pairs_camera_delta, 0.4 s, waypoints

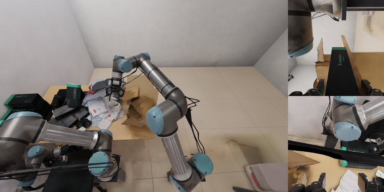R -226 32 858, -18 95 27, -97 -13 -22, 60. L -481 383 928, 93 -28 24, -1 63 77, 68. Camera 987, 1 -64 -77

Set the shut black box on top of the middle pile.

R: position x=+0 y=+0 z=+0 grip=+1 | L: position x=+0 y=-1 z=-1 rotation rx=-0.4 ry=-0.2 rz=+0.2 grip=-40
